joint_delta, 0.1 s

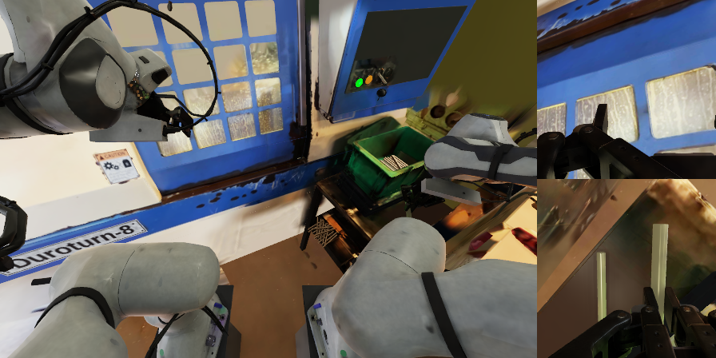R joints 43 -43 -89 -142 -52 119 12, 301 -509 125, -9 6 -99, 34 94 3, 12. L joints 1 -62 9 -160 5 126 4, 349 262 399, 46 -2 -89, 0 100 -2, 88. Camera -107 -4 700, 69 0 -72, 0 -100 0

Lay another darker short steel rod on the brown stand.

R569507409496442564547488
